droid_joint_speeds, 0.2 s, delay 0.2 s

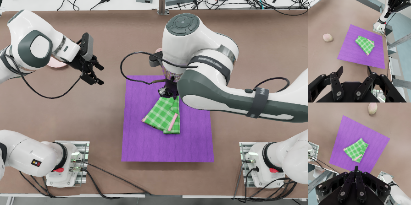R joints 42 -3 23 -106 5 100 41, 207 -35 374, -8 -2 -100, 37 -93 -1, 1. L joints -22 -29 2 -147 -35 116 72, 325 270 315, -15 -54 -83, -95 -14 26, 84. Camera -39 31 1042, 32 2 -95, 0 -100 -2

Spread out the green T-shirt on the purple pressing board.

[0.05, 0.01, 0.14, -0.25, -0.12, 0.30, -0.30, 0.82, 0.00, 0.00, 0.00, 0.00, 0.00, 0.00, 0.00, 0.06]
